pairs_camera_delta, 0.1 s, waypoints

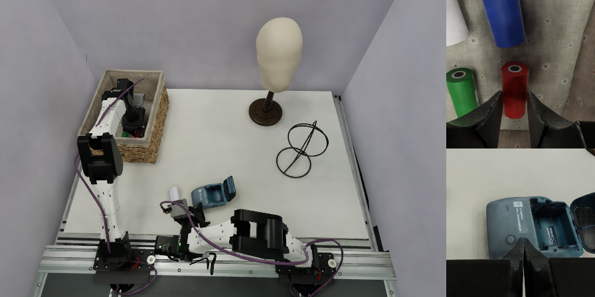R -86 202 966, 5 -74 67, 90 -26 -35, 0. L -361 -66 1132, -1 26 96, 100 5 -1, 25. Camera 991, 0 -51 -86

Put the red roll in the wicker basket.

R: position x=+5 y=+19 z=+23 rotation rx=-6.9 ry=+1.4 rz=-0.5 | L: position x=+2 y=-8 z=-6 rotation rx=+1.7 ry=+0.8 rz=-0.1 grip=-16
